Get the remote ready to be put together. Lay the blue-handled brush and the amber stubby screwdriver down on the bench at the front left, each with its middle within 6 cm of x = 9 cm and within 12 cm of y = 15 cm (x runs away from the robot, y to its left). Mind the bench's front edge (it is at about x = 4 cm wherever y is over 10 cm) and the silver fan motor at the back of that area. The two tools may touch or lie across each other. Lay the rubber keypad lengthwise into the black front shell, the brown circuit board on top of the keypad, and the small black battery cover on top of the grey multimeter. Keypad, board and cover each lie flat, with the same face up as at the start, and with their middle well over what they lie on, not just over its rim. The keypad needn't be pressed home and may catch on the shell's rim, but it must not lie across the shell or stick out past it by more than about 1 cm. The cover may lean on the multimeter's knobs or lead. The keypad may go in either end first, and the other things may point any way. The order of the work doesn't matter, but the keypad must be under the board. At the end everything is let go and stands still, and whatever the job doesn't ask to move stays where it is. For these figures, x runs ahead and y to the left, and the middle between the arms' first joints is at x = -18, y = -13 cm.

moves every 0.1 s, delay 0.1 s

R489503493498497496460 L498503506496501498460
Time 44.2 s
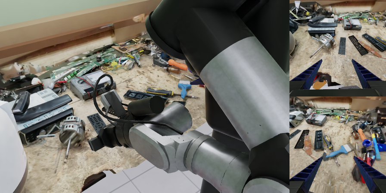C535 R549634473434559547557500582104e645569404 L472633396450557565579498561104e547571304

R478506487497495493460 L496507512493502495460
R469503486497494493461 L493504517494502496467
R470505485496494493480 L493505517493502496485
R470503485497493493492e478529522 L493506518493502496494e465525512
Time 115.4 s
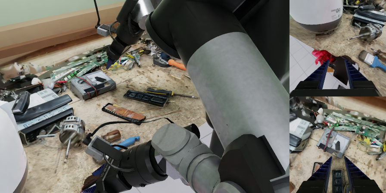C535 R463629485447581524540500592042e561562482 L462644360422559522528500596056e537564294

hold
hold
hold
hold
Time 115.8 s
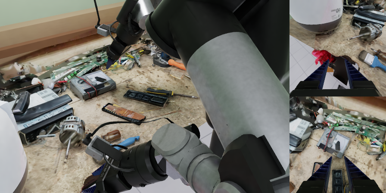C535 R463629485447581524540500592042e561562482 L462644360422559522528500596056e537564294

hold
hold
hold
hold
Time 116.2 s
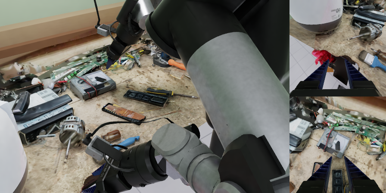C535 R463629485447581524540500592042e561562482 L462644360422559522528500596056e537564294

done
